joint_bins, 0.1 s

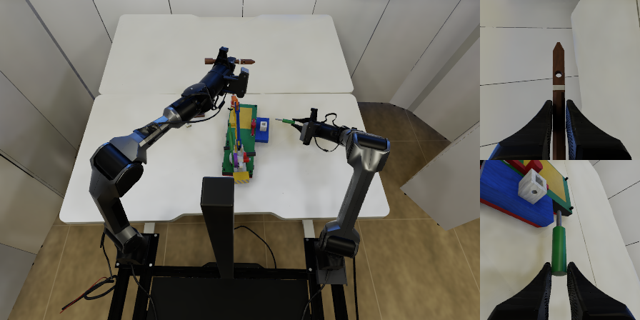R joints -14 133 -73 -82 -55 -16, 500 -236 72, 58 71 -40, 66 -11 74, 13. L joints -39 103 -94 64 20 24, 484 19 375, 91 -33 -25, -24 9 -97, 11. Camera -198 -17 968, 50 0 -87, 3 -100 2

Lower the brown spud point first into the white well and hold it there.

128 127 129 129 128 128 1 122 136 118 133 138 145 0
